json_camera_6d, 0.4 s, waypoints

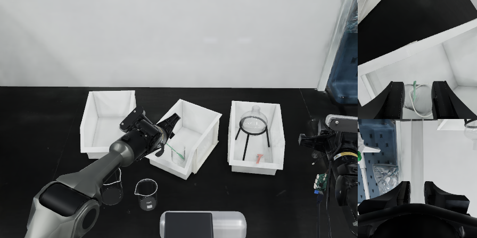R 358 17 873, 12 -55 83, -99 -7 10, 17. L -50 54 1043, 13 7 99, 71 -71 -4, 23. Camera 843, 0 -75 -66
{"right": {"position": [0.358, 0.017, 0.873], "rotation": [-0.008, 0.834, 0.552, -0.993, -0.072, 0.095], "gripper": 0.017}, "left": {"position": [-0.050, 0.054, 1.043], "rotation": [-0.697, -0.704, 0.138, 0.706, -0.707, -0.042], "gripper": 0.023}}

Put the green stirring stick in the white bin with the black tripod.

{"right": {"position": [0.358, 0.017, 0.873], "rotation": [-0.006, 0.832, 0.554, -0.994, -0.065, 0.086], "gripper": 0.000}, "left": {"position": [-0.051, 0.058, 1.066], "rotation": [-0.700, -0.704, 0.120, 0.708, -0.706, -0.008], "gripper": 0.022}}
